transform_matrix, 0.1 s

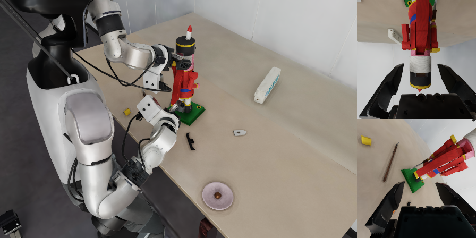R 249 -41 95, 62 71 -35, 66 -22 71, 69. L 306 10 224, 83 27 -49, -31 95 1, 72. Camera -66 -547 624, 40 61 -69, 83 -56 0
right matrix: -0.425 0.664 0.615 0.249 0.672 -0.224 0.706 -0.041 0.606 0.714 -0.351 0.095; gripper: 0.069
left matrix: -0.470 -0.307 0.828 0.306 -0.142 0.952 0.272 0.010 -0.871 0.010 -0.491 0.224; gripper: 0.072

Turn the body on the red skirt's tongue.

right matrix: -0.426 0.664 0.615 0.249 0.672 -0.223 0.706 -0.040 0.606 0.714 -0.351 0.095
left matrix: -0.472 -0.313 0.824 0.312 -0.152 0.950 0.273 0.012 -0.868 0.003 -0.496 0.221; gripper: 0.073
